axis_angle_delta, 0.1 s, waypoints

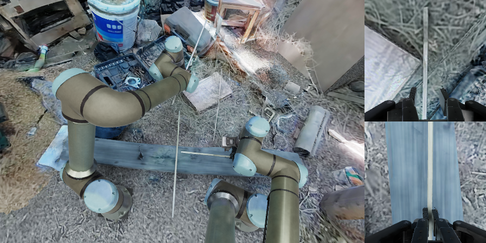R 235 -230 120, 0 5 -100, 100 0 0, 8. L 692 61 125, 26 -7 -96, 28 96 1, 37. Camera -93 -7 1045, 47 3 -88, 8 -100 1

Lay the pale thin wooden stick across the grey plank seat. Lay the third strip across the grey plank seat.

right position: -0.5 3.4 4.5; rotation: 0.00 -0.06 1.00 12.0; gripper: 0.0
left position: 0.0 0.0 0.0; rotation: 0.31 0.61 0.73 0.5; gripper: 3.6
